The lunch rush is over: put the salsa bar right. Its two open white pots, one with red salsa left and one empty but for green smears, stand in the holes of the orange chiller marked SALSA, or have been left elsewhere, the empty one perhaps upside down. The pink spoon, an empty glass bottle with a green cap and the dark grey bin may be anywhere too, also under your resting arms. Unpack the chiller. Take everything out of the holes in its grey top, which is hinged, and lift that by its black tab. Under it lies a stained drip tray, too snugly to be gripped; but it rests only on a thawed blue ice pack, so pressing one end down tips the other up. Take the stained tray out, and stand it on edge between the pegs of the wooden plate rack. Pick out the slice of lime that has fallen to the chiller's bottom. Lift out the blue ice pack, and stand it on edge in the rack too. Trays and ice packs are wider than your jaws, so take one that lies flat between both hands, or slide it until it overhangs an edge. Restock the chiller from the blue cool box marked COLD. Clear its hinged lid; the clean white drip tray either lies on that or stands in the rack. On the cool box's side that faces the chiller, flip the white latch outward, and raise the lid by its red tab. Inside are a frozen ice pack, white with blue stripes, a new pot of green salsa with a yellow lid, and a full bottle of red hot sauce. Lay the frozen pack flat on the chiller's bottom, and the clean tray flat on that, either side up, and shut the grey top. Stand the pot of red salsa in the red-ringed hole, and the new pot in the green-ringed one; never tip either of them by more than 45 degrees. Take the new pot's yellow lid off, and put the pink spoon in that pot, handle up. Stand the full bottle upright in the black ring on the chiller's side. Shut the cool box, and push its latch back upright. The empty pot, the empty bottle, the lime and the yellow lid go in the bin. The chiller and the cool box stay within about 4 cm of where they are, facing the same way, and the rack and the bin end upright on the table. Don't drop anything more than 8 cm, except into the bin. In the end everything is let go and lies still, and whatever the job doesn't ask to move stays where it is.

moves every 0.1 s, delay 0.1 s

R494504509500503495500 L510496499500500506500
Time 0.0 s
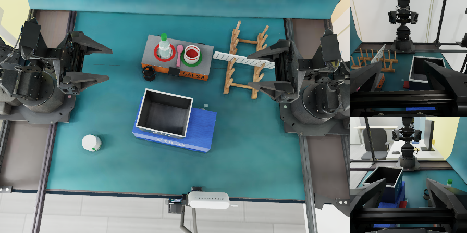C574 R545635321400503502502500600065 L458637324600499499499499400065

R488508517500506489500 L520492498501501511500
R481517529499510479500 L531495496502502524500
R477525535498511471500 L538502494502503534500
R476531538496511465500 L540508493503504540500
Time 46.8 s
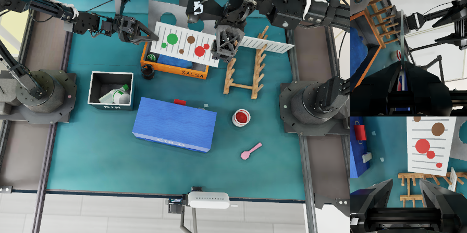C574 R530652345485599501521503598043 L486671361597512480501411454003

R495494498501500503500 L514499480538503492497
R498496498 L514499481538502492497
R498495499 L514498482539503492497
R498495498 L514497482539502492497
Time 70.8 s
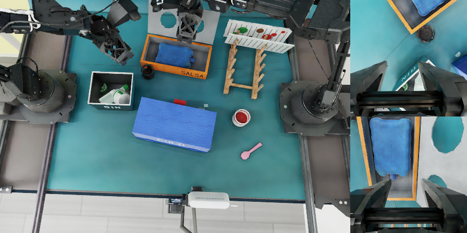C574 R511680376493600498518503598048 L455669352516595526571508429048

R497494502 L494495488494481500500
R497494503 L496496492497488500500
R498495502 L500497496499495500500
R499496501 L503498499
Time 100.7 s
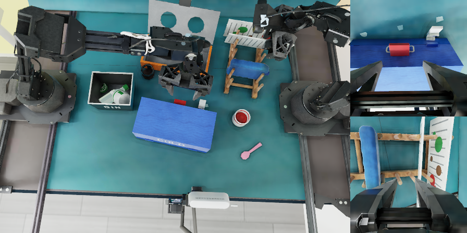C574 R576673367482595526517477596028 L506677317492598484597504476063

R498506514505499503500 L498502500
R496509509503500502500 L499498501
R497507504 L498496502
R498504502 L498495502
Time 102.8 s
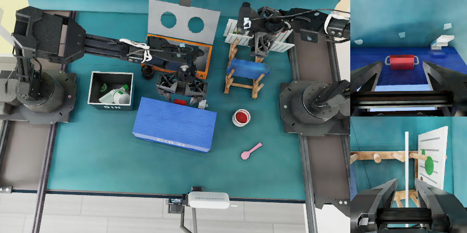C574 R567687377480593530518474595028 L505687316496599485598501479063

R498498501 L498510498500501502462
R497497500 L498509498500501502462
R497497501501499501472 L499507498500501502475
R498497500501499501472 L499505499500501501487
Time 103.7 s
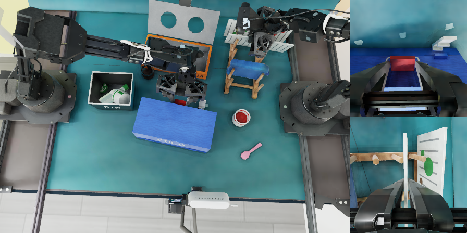C574 R566687377480593530518474595004 L505688316494599484598502478039

R494474497 L495461483495501501490
R494464496 L495456475494501500490
R495457497 L493457471494501501490
R496450498 L493461465494502501490
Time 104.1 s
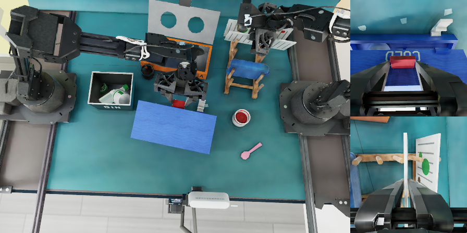C574 R565678375479593530517473595004 L503677311493598479598503478039

R497446498501500502497 L492463460493502501490
R494444494502499502497 L491468456493502501490
R492444490503498501497 L490472451493502501490
R489447486505499500497 L489478448493502501490
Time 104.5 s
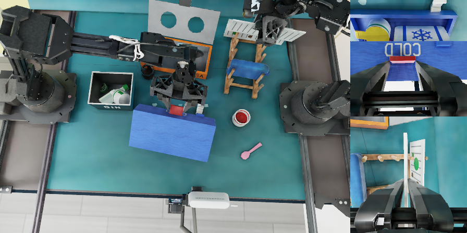C574 R564662373479593531516472595004 L502668304492596474598502478039

R489451485507502499497 L489483445493503502490
R492463489507503499497 L488489443493503503490
R495474494506502499497 L487496440493503503490
R499484500504502500497 L487504441493503503490
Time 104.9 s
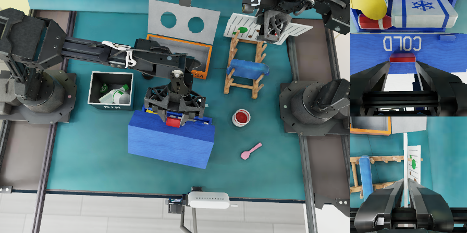C574 R560649368481591536517467593004 L499662291492594468598501479040

R500490502 L488511443494504504490
R500492503 L489517449495503504490
R500494502 L491522457495501504490
R499494502 L495521470496500503490
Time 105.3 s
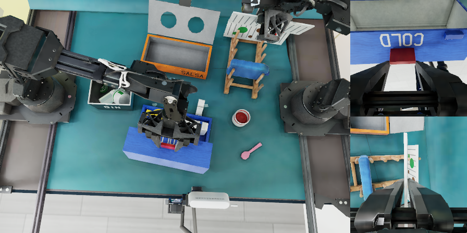C574 R560647368483591538517465592004 L495661273490591460597500476039

R499494502 L497519482498499503490
R499495502 L498515494500499503490
R500497501 L500512501501498503490
R500498500 L501510505501498503517
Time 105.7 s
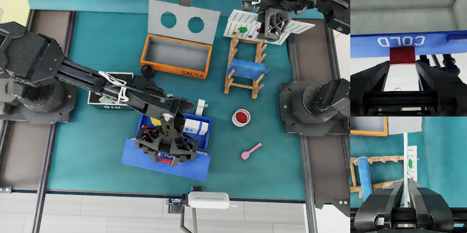C574 R560646368482590539518464592004 L493664265489590457597500475039

L501509505501498502517
L501508506501498502512
L501505505
L502502504
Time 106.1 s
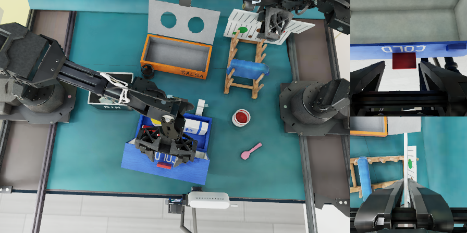C574 R560646368482590539518464592004 L493667266487590458597502475055

L501502502
hold
hold
hold
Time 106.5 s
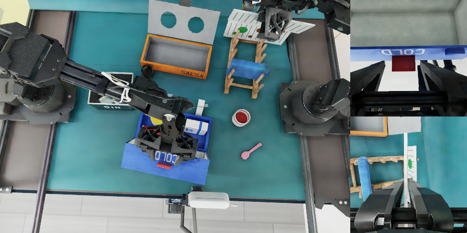C574 R560646368482590539518464592004 L493667266487590458597503476055

L502487502
L504477505499500499500
L507475511501507496500
L508477516502514494500
L509488522505527491500
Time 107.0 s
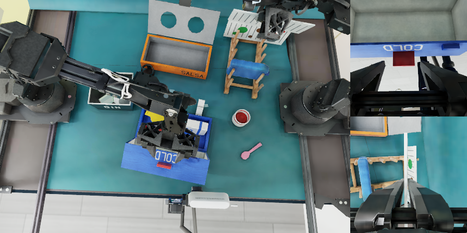C574 R560646368482590539518464592004 L494662269486591461595501469055

L510499526507536489500
L512504529508540487500
L512507530508540487500
L512506530509540487492
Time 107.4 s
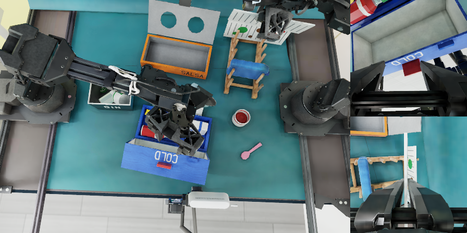C574 R560646368482590539518464592004 L495664279484596475570493428055

L513506530509540487492
L514505530509540487500
L514506531508539487500
L514507530508539487500
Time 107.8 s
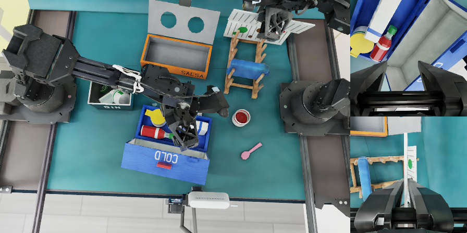C574 R560646368482590539518464592004 L498668290491599491524494403047

L513508530508539487500
L512506523507532488500
L511503518505525489500
L508504509503515492500
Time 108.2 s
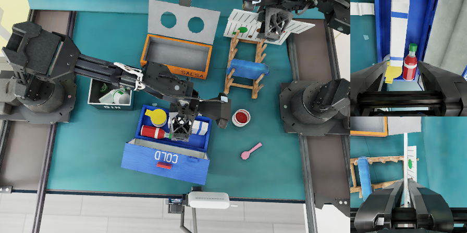C574 R560646368482590539518464592004 L502676300501600501482501402047

L507503504501507494500
L504498501500502496500
L503495501500501497500
L502494501
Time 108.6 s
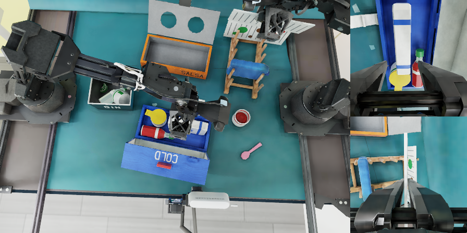C574 R560646368482590539518464592004 L503678301504600501478502403047

L502494501
L501493500
L501493501
L501493500
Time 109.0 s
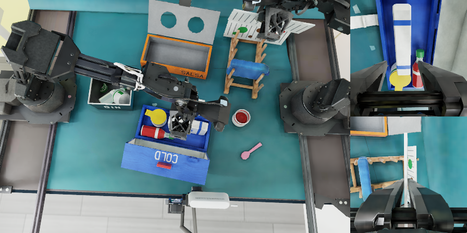C574 R560646368482590539518464592004 L503678301505600501477503403047

L501495500
L501498500
hold
hold
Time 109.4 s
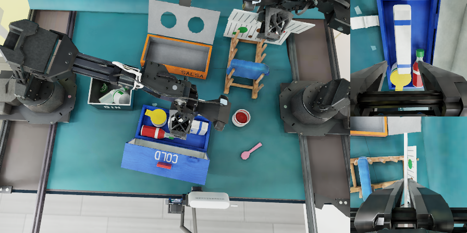C574 R560646368482590539518464592004 L503677301506600501477503403047

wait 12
L505509498
L511518496500498501500
L512527496
L509532496
L506528497
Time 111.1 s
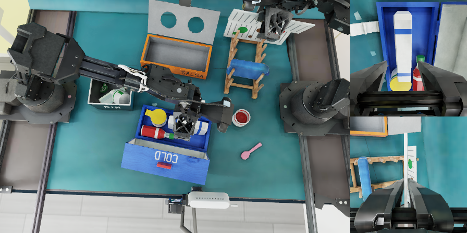C574 R560646368482590539518464592004 L506681301506600501478503402047

L504524497500499500500
L501517498
L498514498
L496513499
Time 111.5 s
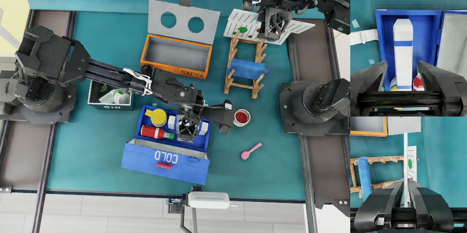C574 R560646368482590539518464592004 L509685300509600501479503402047

L495512499501499503500
L495512499501500503500
L496509499
L498505498500500501462
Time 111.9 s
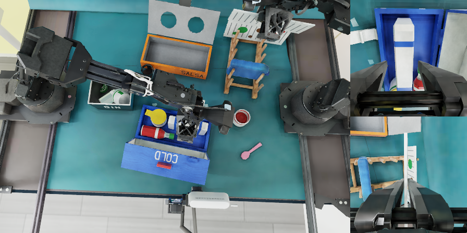C574 R560646368482590539518464592004 L508687300507600502479503402047

L499503498500500501462
L500500498500500500476
L501497499500500499484
L502487499500500499484
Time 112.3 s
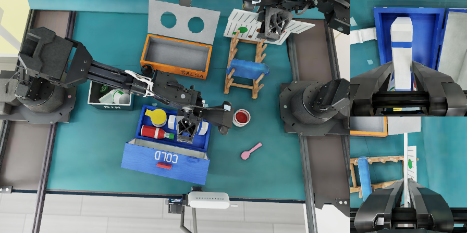C574 R560646368482590539518464592004 L508688300507600502479503402026

L502478499500500499484
L500466501501500499490
L500456503
L494456522509500496490
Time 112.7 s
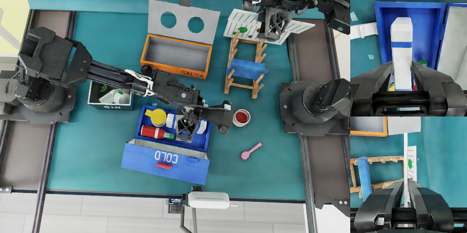C574 R560646368482590539518464592004 L506684301502600504479504402026

L490455540516500494490
L485468562524500494490
L481481579529500493490
L482490588532500492490
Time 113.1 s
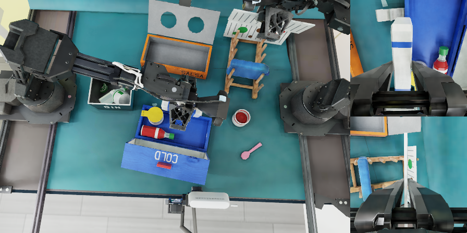C574 R560646368482590539518464592004 L502677314506597524478525406026

L483492592533500491490
L485492587532501491490
L488491582531501491490
L493490565525502492490
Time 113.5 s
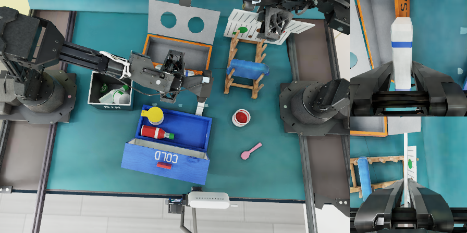C574 R560646368482590539518464592004 L496680343514580558482560422026

L497490551520502493490
L501495531512502495490
L504499519506501496490
L503500509503501497490
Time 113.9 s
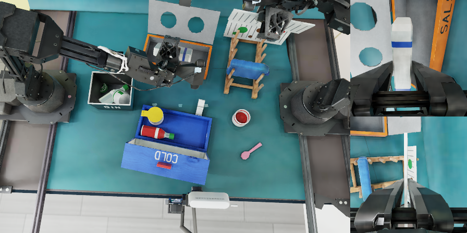C574 R560646368482590539518464592004 L495681358520566572485575435026

L502499506
L500497505
L501496505
L500497506
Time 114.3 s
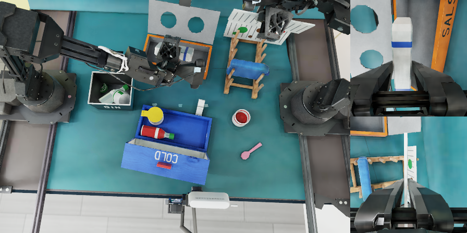C574 R560646368482590539518464592004 L496682359522565572486575436026

L500497506
L500497504
L500498503
L500498502
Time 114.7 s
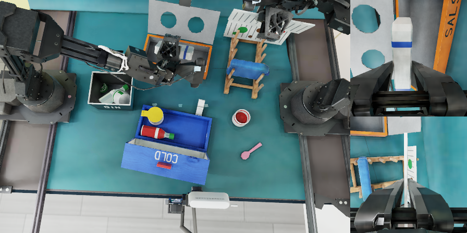C574 R560646368482590539518464592004 L496681360522565573486576437026

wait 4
L501498500
L499506504501500500490
L496513509502499501490
L496519511
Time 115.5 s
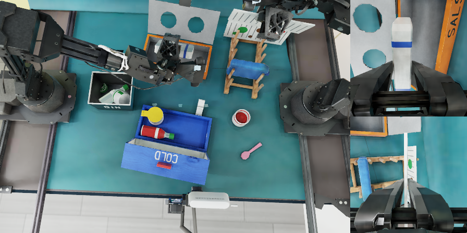C574 R560646368482590539518464592004 L496682361522563574488577438026

L496520512502500501490
L497520510
L499518507
L499518505
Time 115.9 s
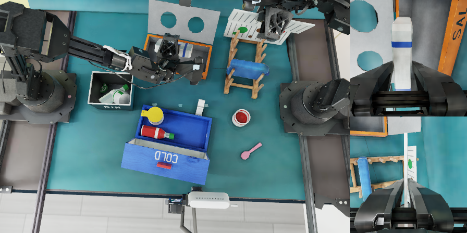C574 R560646368482590539518464592004 L496687365521562576488578439026

L499516503
L499514502
L498512501
L497509502
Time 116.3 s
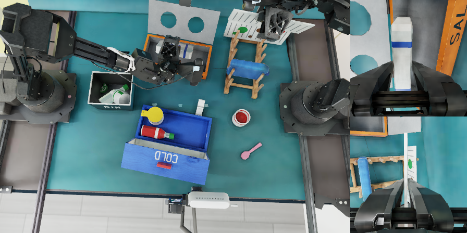C574 R560646368482590539518464592004 L497692366522562576488578439026

L498506501
L497505501
L497504501
L497504501
L497504501
L497504501
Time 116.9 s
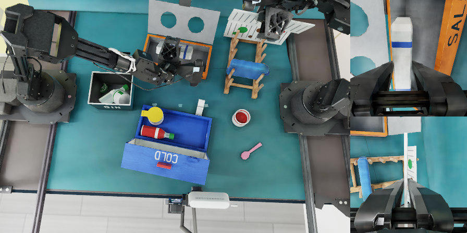C574 R560646368482590539518464592004 L496692366522562575487578439026

L498502501
L498502501
L498502501
L500500498500500499514
L501497496500501499511
